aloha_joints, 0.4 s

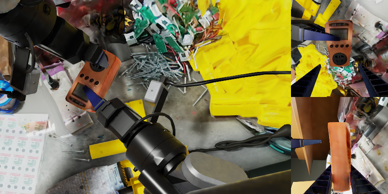R joints -15 -15 53 -110 38 38 37, 405 96 143, 86 45 -24, -9 -34 -94, 34. L joints -66 32 -17 -73 68 108 -85, 452 88 207, -8 -34 -94, 68 67 -30, 88. Camera 144 41 843, 31 -7 -95, -22 -98 0
[-1.156, 0.555, -0.294, -1.269, 1.192, 1.878, -1.482, 0.85, -0.259, -0.260, 0.930, -1.920, 0.662, 0.659, 0.643, 0.33]

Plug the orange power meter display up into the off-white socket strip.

[-1.155, 0.553, -0.303, -1.266, 1.192, 1.869, -1.484, 0.81, -0.259, -0.262, 0.926, -1.924, 0.664, 0.659, 0.643, 0.00]
